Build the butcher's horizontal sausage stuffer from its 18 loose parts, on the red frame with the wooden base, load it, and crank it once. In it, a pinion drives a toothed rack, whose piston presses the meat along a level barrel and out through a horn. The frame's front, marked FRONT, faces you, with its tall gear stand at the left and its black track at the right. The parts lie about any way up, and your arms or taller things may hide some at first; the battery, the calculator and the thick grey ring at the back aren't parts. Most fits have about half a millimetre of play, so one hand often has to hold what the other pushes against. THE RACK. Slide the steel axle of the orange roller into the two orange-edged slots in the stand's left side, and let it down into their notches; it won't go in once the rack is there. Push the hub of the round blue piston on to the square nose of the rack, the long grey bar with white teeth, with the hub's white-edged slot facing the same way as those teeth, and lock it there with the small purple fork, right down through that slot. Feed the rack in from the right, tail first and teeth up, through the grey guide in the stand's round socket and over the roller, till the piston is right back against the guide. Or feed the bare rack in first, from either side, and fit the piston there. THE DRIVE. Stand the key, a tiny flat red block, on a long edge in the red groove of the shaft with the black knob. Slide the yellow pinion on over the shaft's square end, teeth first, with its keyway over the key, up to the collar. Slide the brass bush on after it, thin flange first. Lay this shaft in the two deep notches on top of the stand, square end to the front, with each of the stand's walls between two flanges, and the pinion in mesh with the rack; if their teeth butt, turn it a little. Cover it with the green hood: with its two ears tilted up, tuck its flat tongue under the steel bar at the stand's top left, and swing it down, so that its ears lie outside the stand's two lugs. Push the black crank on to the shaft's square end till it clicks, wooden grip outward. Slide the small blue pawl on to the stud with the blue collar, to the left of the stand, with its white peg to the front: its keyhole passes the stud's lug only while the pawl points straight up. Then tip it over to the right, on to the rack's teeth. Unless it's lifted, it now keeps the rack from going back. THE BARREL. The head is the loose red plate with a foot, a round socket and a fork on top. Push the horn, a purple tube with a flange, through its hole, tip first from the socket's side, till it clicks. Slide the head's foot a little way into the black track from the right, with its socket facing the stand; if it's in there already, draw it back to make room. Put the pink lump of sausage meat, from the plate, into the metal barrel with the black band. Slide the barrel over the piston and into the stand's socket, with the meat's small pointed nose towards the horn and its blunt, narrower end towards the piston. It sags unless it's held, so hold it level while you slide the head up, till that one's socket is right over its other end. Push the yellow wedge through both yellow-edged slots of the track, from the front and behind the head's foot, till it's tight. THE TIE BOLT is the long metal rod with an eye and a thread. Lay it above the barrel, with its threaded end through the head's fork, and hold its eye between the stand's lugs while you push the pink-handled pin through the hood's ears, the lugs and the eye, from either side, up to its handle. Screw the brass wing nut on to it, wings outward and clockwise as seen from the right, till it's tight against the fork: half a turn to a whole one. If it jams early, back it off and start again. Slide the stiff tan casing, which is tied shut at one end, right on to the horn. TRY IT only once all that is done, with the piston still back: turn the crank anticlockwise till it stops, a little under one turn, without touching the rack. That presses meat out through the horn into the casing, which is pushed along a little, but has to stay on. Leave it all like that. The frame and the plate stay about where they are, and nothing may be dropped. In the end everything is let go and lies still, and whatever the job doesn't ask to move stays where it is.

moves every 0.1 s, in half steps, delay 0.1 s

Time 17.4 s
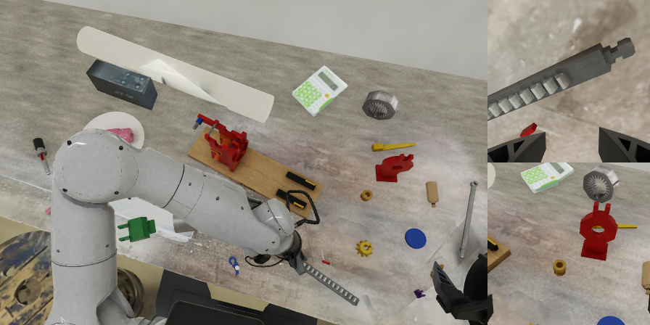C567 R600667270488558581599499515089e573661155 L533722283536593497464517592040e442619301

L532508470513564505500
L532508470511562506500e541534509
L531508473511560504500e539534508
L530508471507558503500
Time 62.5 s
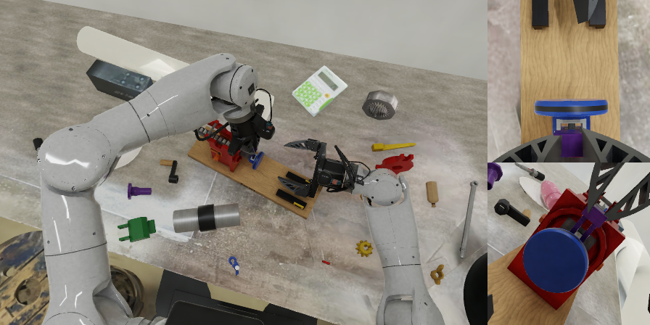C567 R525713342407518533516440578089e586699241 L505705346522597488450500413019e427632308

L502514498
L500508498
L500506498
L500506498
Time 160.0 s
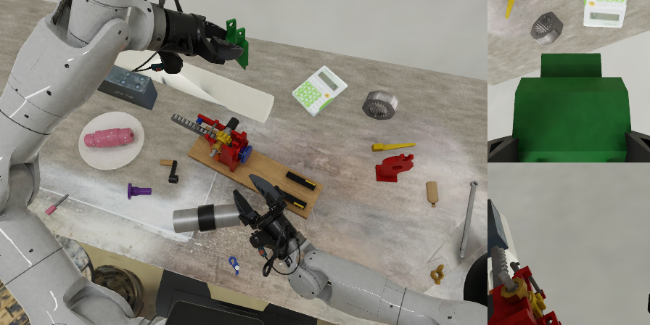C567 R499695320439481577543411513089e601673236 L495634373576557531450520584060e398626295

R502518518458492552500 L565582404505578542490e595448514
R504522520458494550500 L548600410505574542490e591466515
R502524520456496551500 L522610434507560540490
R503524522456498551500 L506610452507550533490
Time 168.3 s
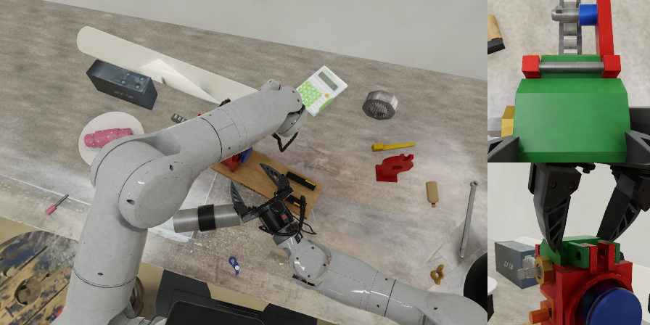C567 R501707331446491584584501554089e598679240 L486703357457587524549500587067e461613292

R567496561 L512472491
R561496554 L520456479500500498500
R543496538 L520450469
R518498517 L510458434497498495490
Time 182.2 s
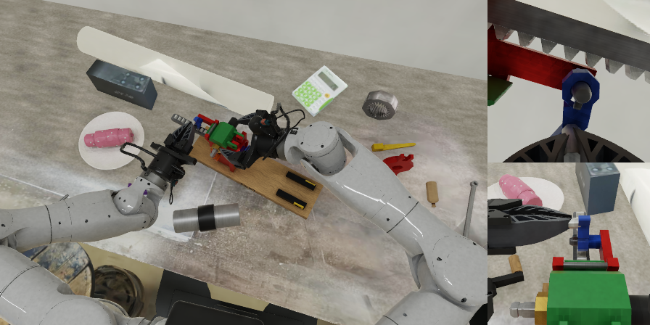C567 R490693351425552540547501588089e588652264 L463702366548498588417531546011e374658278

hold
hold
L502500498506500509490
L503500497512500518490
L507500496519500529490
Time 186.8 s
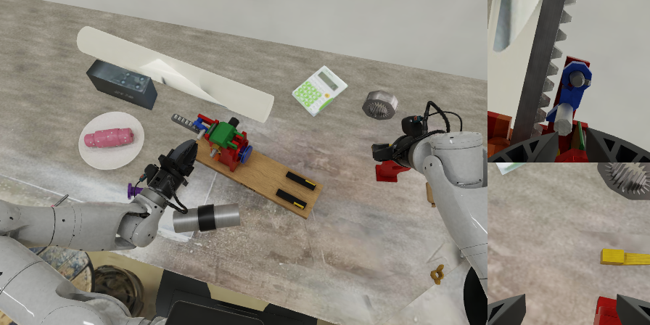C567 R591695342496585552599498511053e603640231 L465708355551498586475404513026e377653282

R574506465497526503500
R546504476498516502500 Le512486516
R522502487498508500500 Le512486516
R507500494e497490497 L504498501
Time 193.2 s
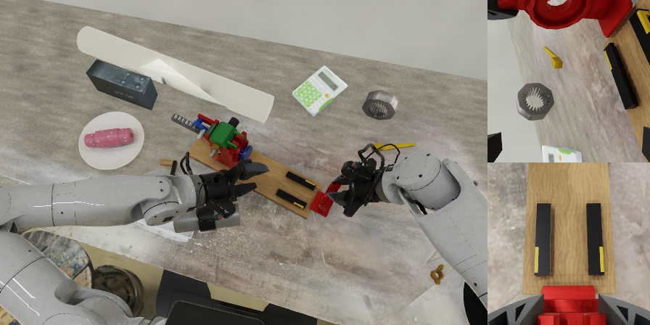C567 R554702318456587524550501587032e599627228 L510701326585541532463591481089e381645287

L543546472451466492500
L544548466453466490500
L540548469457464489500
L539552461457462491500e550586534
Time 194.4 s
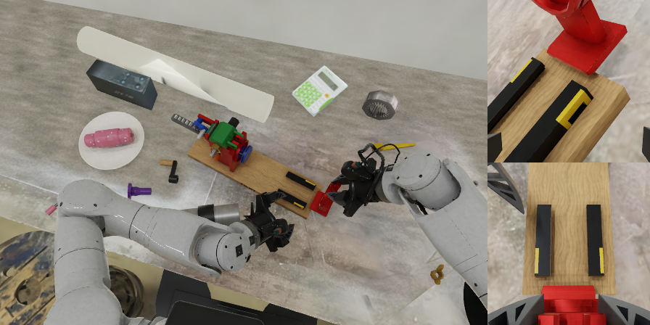C567 R554701318456587525550500587032e599627228 L529727311565558549525544414089e410683301

L499498504
hold
hold
L500496502
L500496502
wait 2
R497504503
R491508506
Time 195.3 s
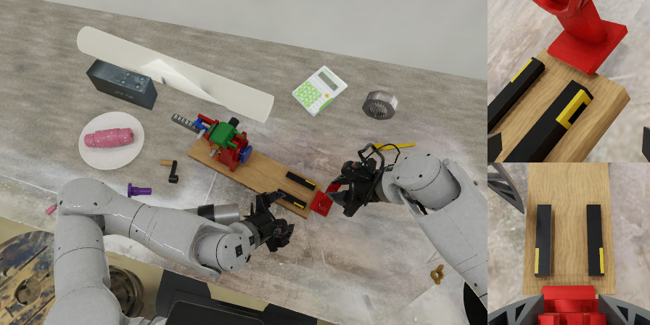C567 R554701318456587525550500587032e599627228 L529726312565558549525545414089e410682301

R490512508
R490512508
R495508505
hold
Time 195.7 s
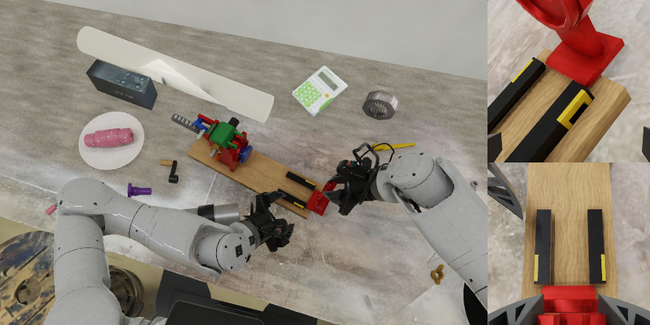C567 R552703319456587524550501587032e599627230 L529726312565558549525545414089e410682301

hold
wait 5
R497500503
R491500506
R489500506
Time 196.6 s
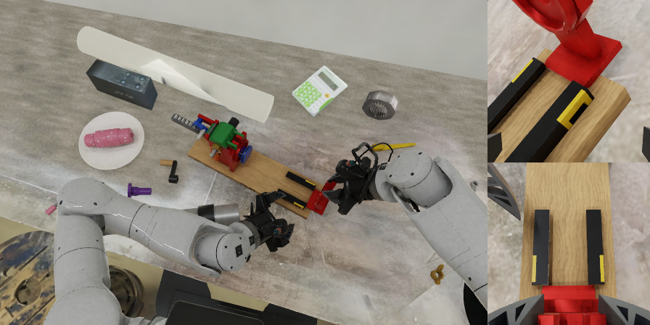C567 R552703320456587525550500587032e599627231 L529726312565558549525545414089e410682301

R489500506
R493500504
hold
hold
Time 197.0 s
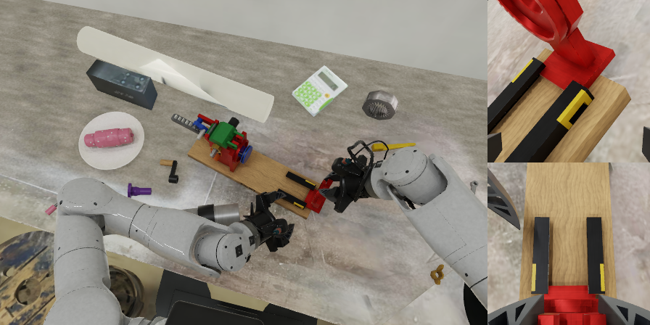C567 R550703321456587525549500587032e598626232 L529726312565558549525545414089e410682301

hold
R493500504
R486500509
R482498510
R484498510
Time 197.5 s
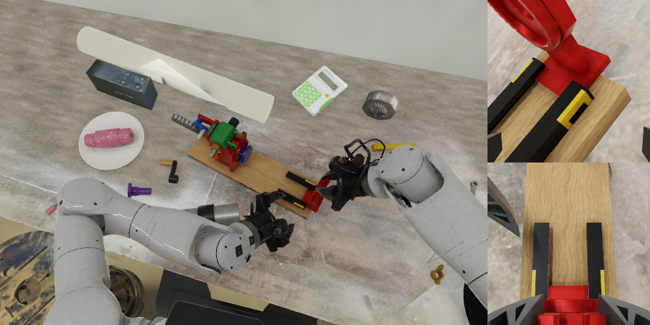C567 R548703322456586525550500587032e598626233 L529726312565558549525545414089e410682301

R489500506
R497500503
hold
hold
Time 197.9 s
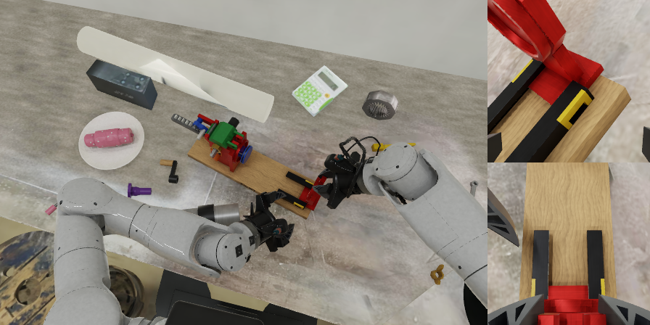C567 R546703323456587524550500587032e597625235 L529726312565558549525545414089e410682301

hold
L489490498498506500500
L476480495496510499500
L455466502494514499500
L443462500490520500500
L433458513492518500493
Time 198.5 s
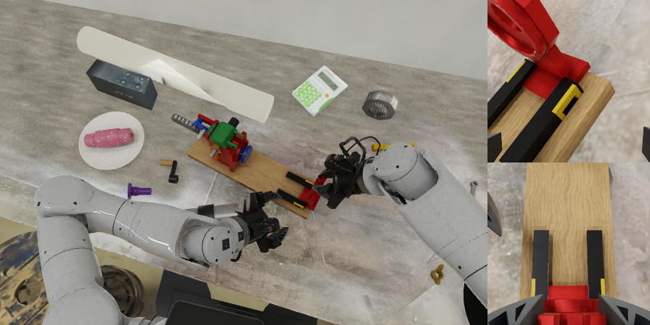C567 R546703323456587524550500587032e597625235 L525723309569560541518541410089e403676300

L428462518492514502493
L426468518492510502492
L425470521492510502500
L420476519493510504495
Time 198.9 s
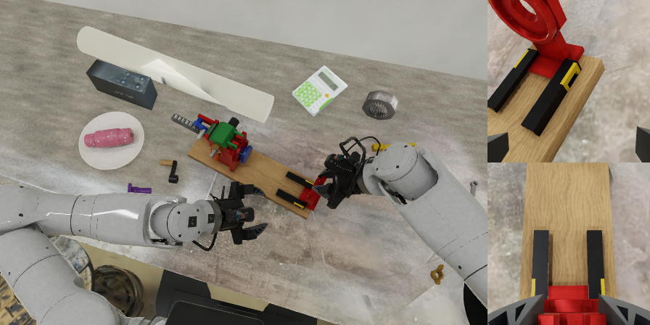C567 R546703323456587524550500587032e597625235 L512716309573563526505533406081e385663291

L418478526493508504500
L408482528493506506494
L401484532493504506495
L393488534491502506493
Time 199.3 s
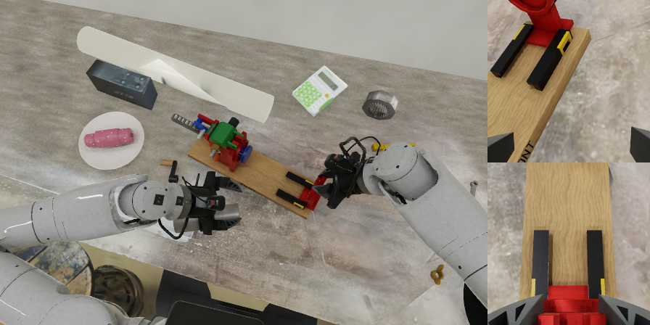C567 R546703323456587524550500587032e597625235 L493711312573567514494526403074e372656275

L387492535492500508495
L385496535492498508494
L384500533492498508500
L384506531492496508500
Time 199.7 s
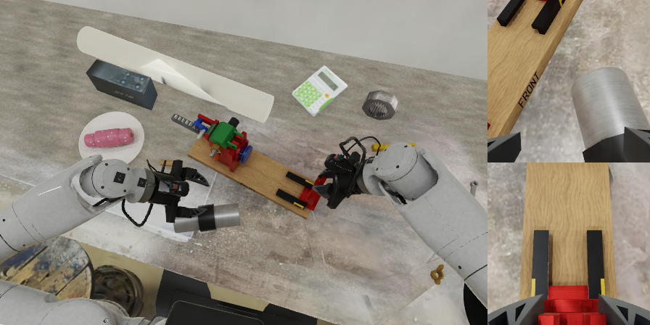C567 R546703323456587524550500587032e597625235 L471711317569572507491518402067e366655261

L386510531492494508500
L386514529492492508500
L385518525492492510500
L384522521492490510500e496482474
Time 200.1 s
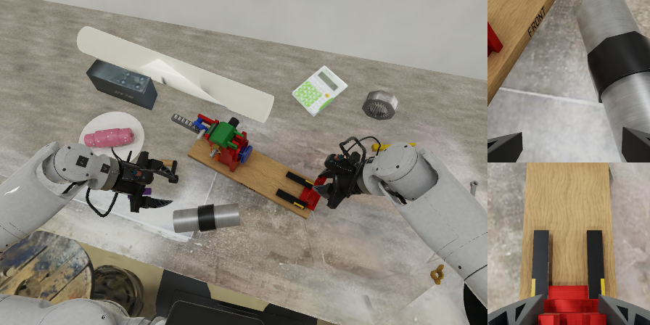C567 R546703323456587524550500587032e597625235 L448713322565576504492511401066e364654253

L386524521492490510500e498480480
L383538509486488511500
L386538511488488511500
L392532511492488508500
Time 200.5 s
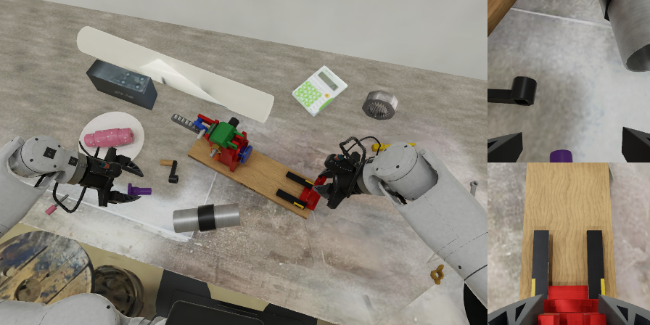C567 R546703323456587524550500587032e597625235 L426717326559580503498506400066e363652249

L399532508492488508500
L425526504493490508500
L449518501495494505500
L475510497
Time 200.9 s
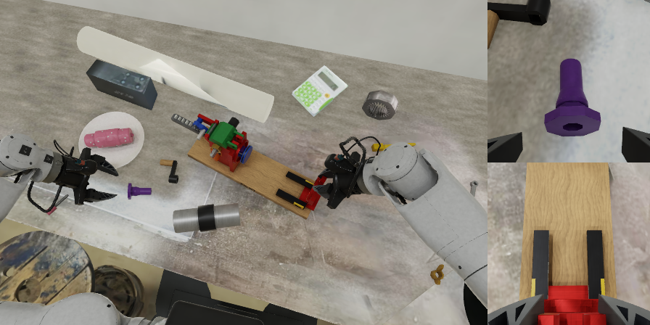C567 R546703323456587524550500587032e597625235 L409722328555583504505502400066e363651249

L489506498
L497504497
L497504497
L497504497
L497504497
L497504497
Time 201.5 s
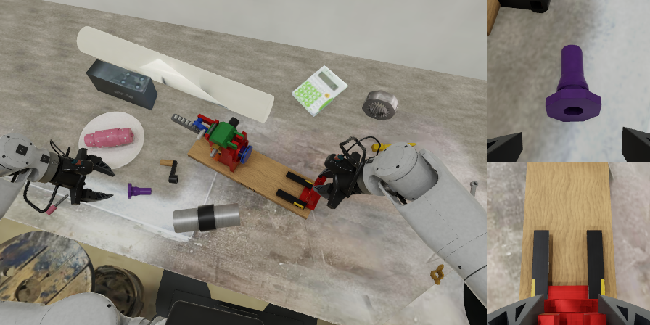C567 R546703323456587524550500587032e597625235 L407723328555584504506501400066e363651249

hold
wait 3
L508514500
L516526500
L531542499
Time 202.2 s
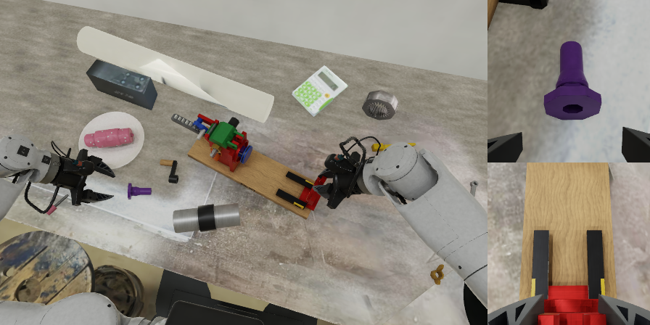C567 R546703323456587524550500587032e597625235 L408725328554584504506501400066e363652249

L537552500500498500500
L534546499
L528536496
L516518499500500500460
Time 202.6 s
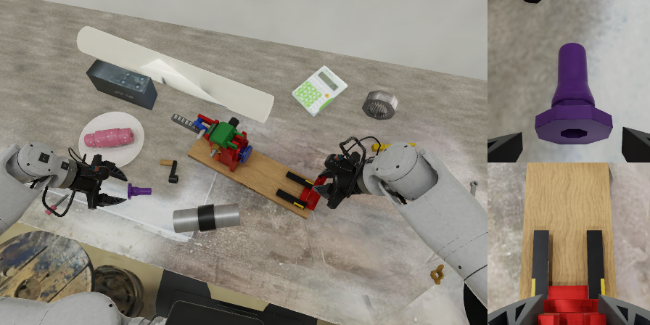C567 R546703323456587524550500587032e597625235 L413734329554584505507501400066e364652252

L508506498498500500460
L502500502500500500460
L502500502500500500460
L500500500500500500460
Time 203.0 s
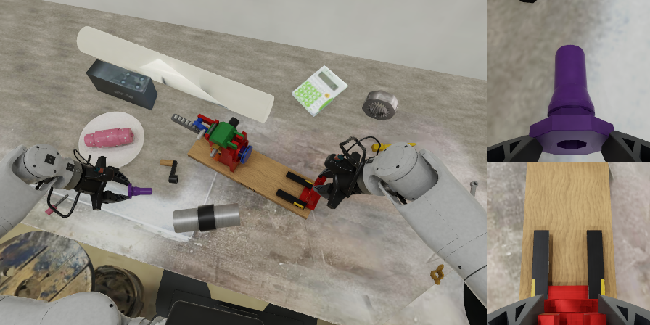C567 R546703323456587524550500587032e597625235 L415735328554584504507500400044e364653253

L500500500500500500460
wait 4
L500482502
L500464502
L518442515504502499490
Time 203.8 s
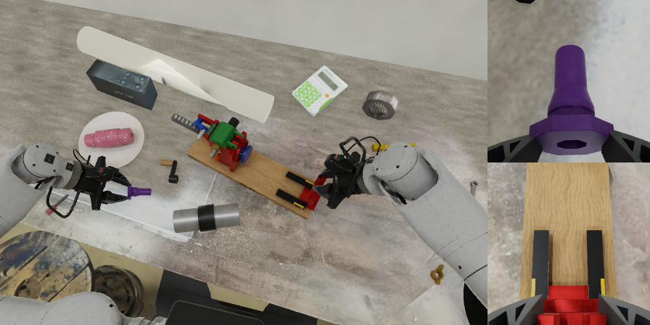C567 R546703323456587524550500587032e597625235 L415733328554584503507499400044e364653253

L532432524
L560424538506506499490
L580418548507510496490
L594416547509514496490
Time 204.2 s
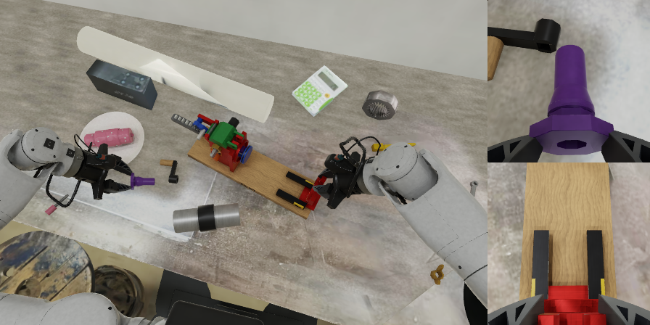C567 R546703323456587524550500587032e597625235 L422721333554584503505501400044e365653256

L594420545507512496490
L599422542505512497490
L601422539505512497490
L605426532505514495490
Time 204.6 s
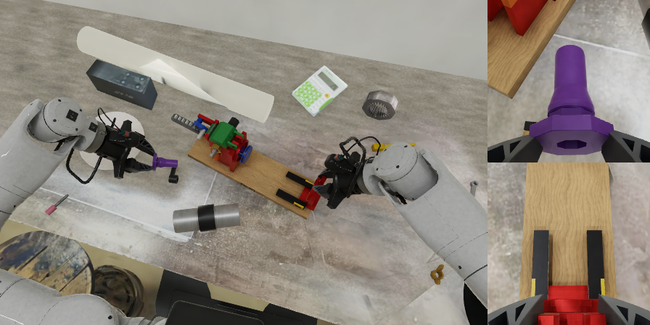C567 R546703323456587524550500587032e597625235 L441706341556583501497503400044e369655269

L606430528503514495490
L611436523501514496490e557508584
L615440520503516495490e565504582
L621454510499518494490
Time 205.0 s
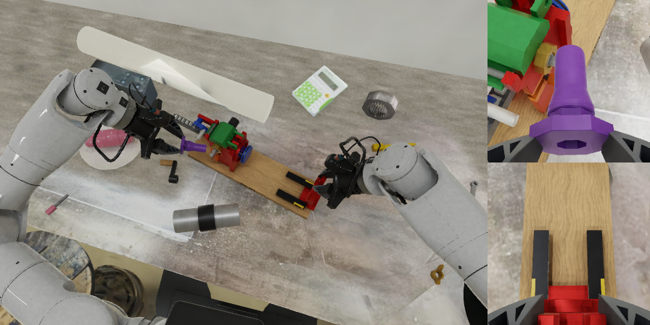C567 R546703323456587524550500587032e597625235 L462693346558582497488505401044e379656285

L622460504499516496490
L624472497499516496490
L625482493497518495490
L624502485497520495490
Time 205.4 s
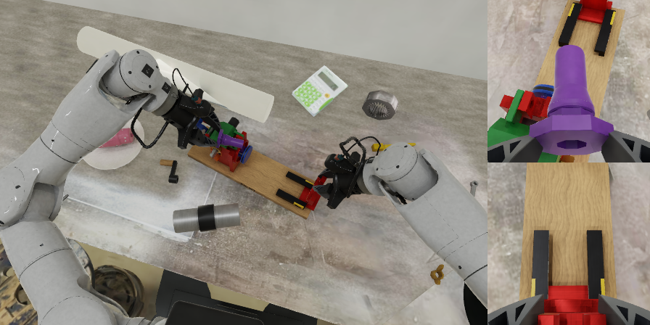C567 R546703323456587524550500587032e597625235 L486687347559580489477503403044e394655299

L622514479497520495490
L614538471494518493490
L607554464492518493490
L593572459492518493490e561528517
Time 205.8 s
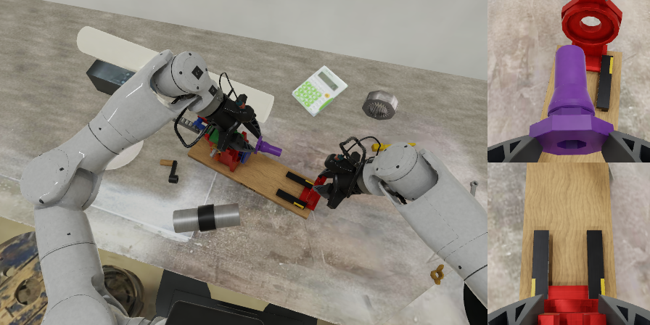C567 R546703323456587524550500587032e597625235 L507690344561577481466503406044e408657307

L587580458494518493490e556532512
L569588460495514495490
L563588460492512493490
L543568470495510495490
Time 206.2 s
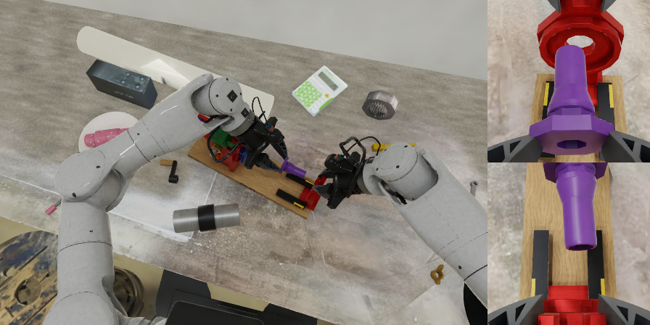C567 R546703323456587524550500587032e597625235 L524705336561573471455502411043e420664309

L526550478496506499490
L512522491
L505508497
hold
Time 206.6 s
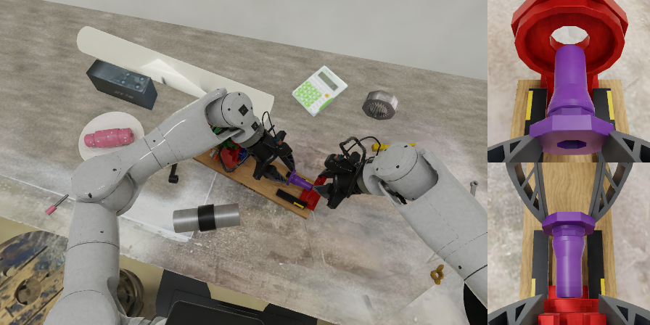C567 R546703323456587524550500587032e597625235 L530716332561571465451499413043e425670309

hold
hold
L502498500500500498490
hold
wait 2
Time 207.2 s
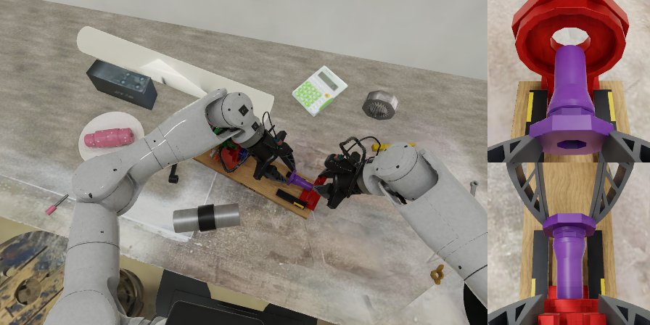C567 R546703323456587524550500587032e597625235 L530716331562571465451500413043e425670309

L509498494
L518498490
L529498481
L532500479
L534500476
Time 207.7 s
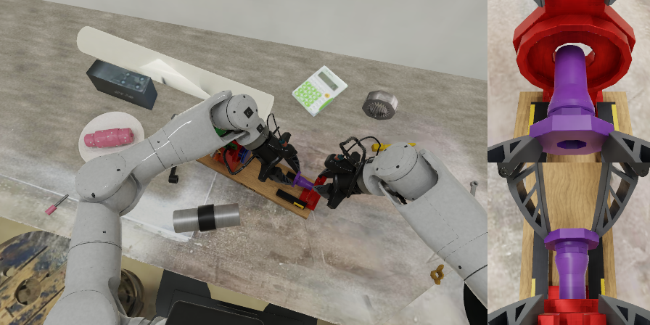C567 R546703323456587524550500587032e597625235 L533716330562571466452500413043e427670309

L534500478
L530498479
L527500482
L514500489
